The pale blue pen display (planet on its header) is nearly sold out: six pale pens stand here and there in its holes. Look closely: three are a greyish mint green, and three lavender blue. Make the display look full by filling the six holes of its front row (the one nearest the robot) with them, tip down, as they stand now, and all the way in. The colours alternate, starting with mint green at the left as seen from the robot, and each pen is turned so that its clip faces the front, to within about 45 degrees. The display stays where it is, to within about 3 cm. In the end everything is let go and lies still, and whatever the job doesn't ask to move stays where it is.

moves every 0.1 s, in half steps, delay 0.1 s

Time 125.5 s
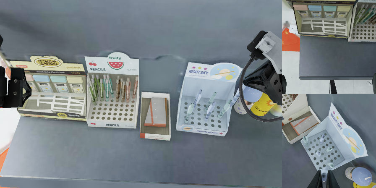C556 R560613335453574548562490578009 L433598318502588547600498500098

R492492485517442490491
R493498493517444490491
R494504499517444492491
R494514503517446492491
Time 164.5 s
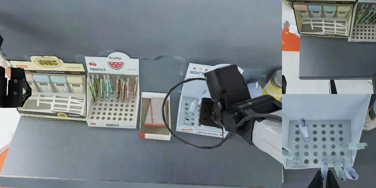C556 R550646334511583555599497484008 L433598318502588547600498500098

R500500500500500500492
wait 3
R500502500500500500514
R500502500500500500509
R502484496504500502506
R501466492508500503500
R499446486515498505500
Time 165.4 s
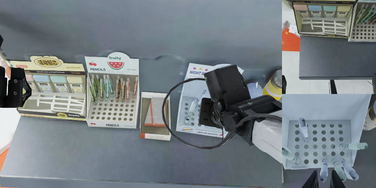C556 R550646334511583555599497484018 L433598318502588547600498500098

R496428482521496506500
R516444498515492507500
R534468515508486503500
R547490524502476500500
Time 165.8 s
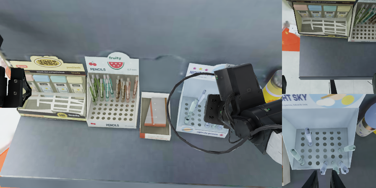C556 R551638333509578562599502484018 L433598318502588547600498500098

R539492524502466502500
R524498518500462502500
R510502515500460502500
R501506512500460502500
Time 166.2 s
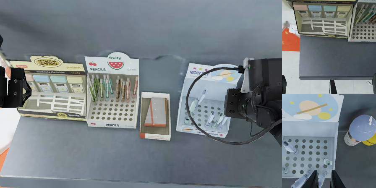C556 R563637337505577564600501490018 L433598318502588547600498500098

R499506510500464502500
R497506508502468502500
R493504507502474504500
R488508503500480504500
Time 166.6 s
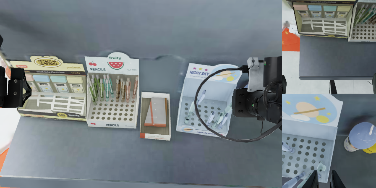C556 R566638339498577564600501502018 L433598318502588547600498500098

R484512502496486504500
R484514502496488504500
R486514503496490504500
R486508503498492504500
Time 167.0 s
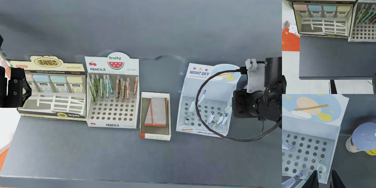C556 R566640340495578562600501506018 L433598318502588547600498500098

R488504501498492504500
R488500501500492504500
R488498501500492504500
R490498501500494504500
R490496501500494504500
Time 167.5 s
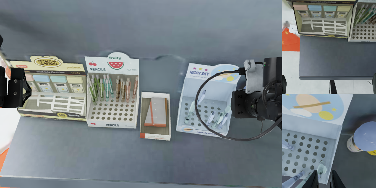C556 R565641340494579561600502507017 L433598318502588547600498500098

R492496501500494502500
R494496501
R496496500
R498496500
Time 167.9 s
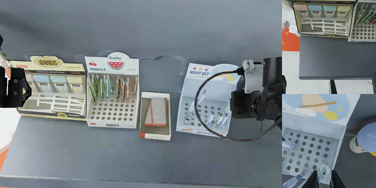C556 R564641340492579561599503510017 L433598318502588547600498500098

R500496502
R500496502
R500496502
R500494502
R500494502
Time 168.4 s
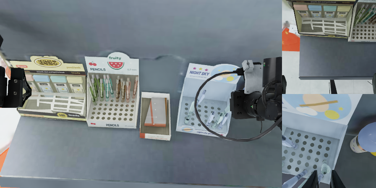C556 R564642340491579561599503510017 L433598318502588547600498500098

R500494504
R500494504
R500494504
R500496502
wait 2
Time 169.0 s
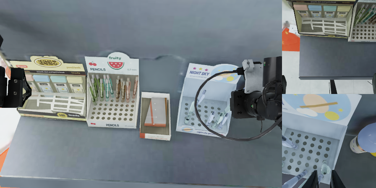C556 R564641340491579561599503510017 L433598318502588547600498500098

hold
R498506502
R494512503498498500500
R494518503496498500500
R494522503494498501500
R496520502
R498518504496500500500
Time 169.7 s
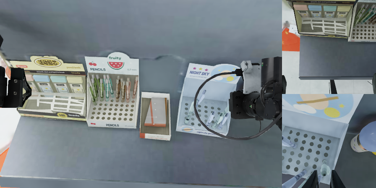C556 R564643340491580559599503510017 L433598318502588547600498500098

R500518504496500500500
R500514502
R500508502
R498502502
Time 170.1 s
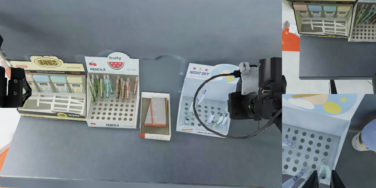C556 R564646340491582557599504510017 L433598318502588547600498500098

hold
hold
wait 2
R500504500
R500504500
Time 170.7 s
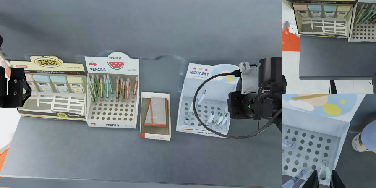C556 R564646341491581558599504510017 L433598318502588547600498500098

R500504498
R500504498
hold
R500504498
R500504498
R500504498
R500504498
R500504498
R500504498
R500502498
R500502496
R498502498
R498502498
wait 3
R500502498498500500482
R500502498500500500482
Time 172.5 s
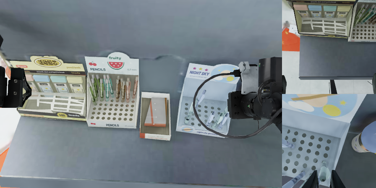C556 R564646341491581558599504510013 L433598318502588547600498500098

R500492498502500500491
R500482496504500500491
R503470492508500499491
R507460489510502499491
R507446485514502499491
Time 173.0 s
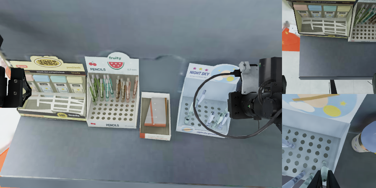C556 R564645341491581558599503510009 L433598318502588547600498500098

R506444481514502499491
R506442477516502498491
R506440475516502498491
R505444473514502499491
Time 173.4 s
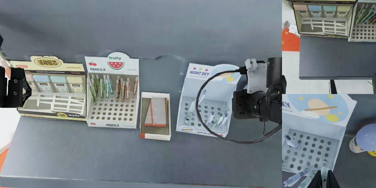C556 R564637338491577564599503511009 L433598318502588547600498500098

R506448475514502499491
R501464486508510501491
R498476496500520504491
R490486503497536506491
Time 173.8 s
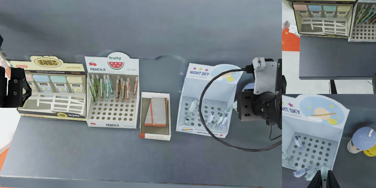C556 R564631335492574567600503510009 L433598318502588547600498500098

R481480514499546508491
R478470522503556510491
R480466524503564510491
R480468520505568512491
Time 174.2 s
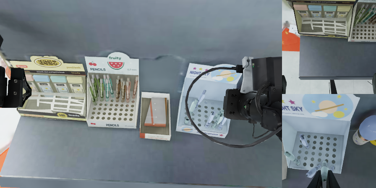C556 R558633334497577564600506497009 L433598318502588547600498500098

R480468520507570511491
R481468516509570511491
R483466514511570509491
R489466507511570509491
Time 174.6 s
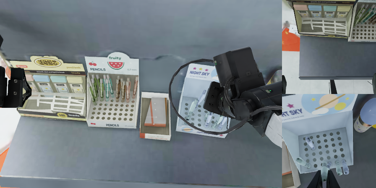C556 R551633335513581557594509467009 L433598318502588547600498500098

R490466505513570511491
R494468501513570511491
R496470498513568511491
R498474500513566511491
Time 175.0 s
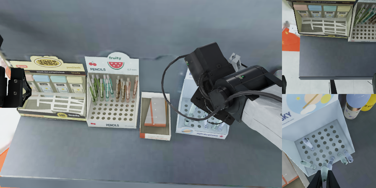C556 R547633333527583548580509440009 L433598318502588547600498500098

R500476500515564511491
R500480504515564511491
R501486506513562511491
R501490512513546505491
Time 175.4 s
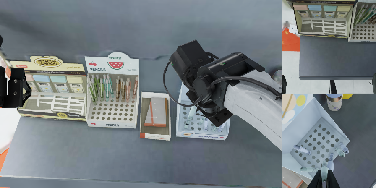C556 R547633331537585537558510419009 L433598318502588547600498500098

R499494514512528501491
R501498512508516497491
R501504510504510496491
R501504510501506494491
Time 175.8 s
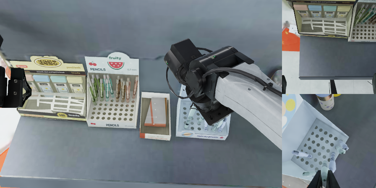C556 R547634331540586533546512412009 L433598318502588547600498500098

R501494510506504495491
R503488508506502495491
R503486508506502495491
R503486508508502495491
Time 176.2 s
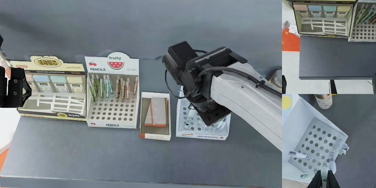C556 R547636332541586531545510411009 L433598318502588547600498500098

R503486508508502495491
R503486508506502495491
R503486508506502495491
R501486508506502497491
R501490506
R500494502
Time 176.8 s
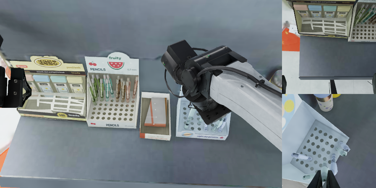C556 R547635332543584532544512411009 L433598318502588547600498500098

hold
hold
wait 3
R502484500496496500491
R504468502490494501491
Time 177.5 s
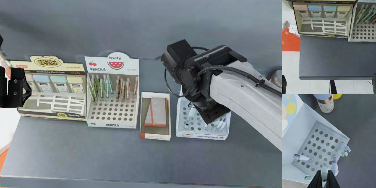C556 R547634332543584533544512411009 L433598318502588547600498500098

R503472510484490504491
R499492514478484506491
R501514510478486504491
R498524504482488502491
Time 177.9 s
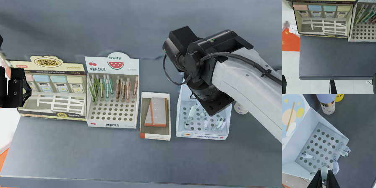C556 R547629334542586530547508412009 L433598318502588547600498500098

R498526500486492501491
R500526500488496501491
R502526500488496499491
R502522498488498499491
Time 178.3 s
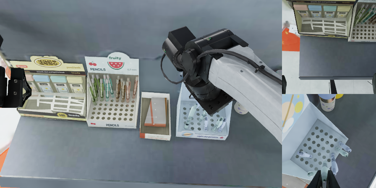C556 R546632334542587527550503413009 L433598318502588547600498500098

R504516498490498501491
R502510500494498503491
R502506500
R504506498
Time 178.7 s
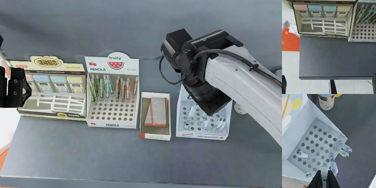C556 R546633335542587525550501413009 L433598318502588547600498500098

R504506498494498503491
R504506498
R502504500
hold
